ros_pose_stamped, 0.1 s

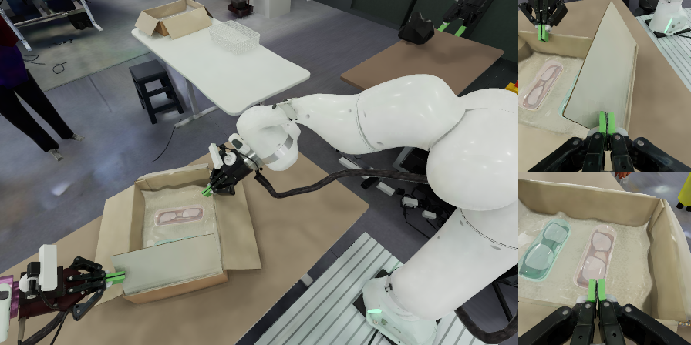R 582 -146 104, 24 81 -54, 96 -29 -1, 0. L 478 155 165, -19 -79 -58, -97 24 0, 0. Camera 154 1 752, 47 -40 -79, -65 -76 0
right_pose: {position: {x: 0.5817, y: -0.1457, z: 0.1038}, orientation: {x: -0.704, y: -0.522, z: -0.384, w: 0.289}}
right_gripper: {position: 0.0000}
left_pose: {position: {x: 0.4776, y: 0.1551, z: 0.1649}, orientation: {x: 0.550, y: -0.699, z: 0.282, w: 0.359}}
left_gripper: {position: 0.0000}

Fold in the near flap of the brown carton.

right_pose: {position: {x: 0.5805, y: -0.1491, z: 0.0970}, orientation: {x: -0.707, y: -0.523, z: -0.382, w: 0.285}}
left_pose: {position: {x: 0.4992, y: 0.1390, z: 0.1455}, orientation: {x: 0.551, y: -0.699, z: 0.282, w: 0.359}}
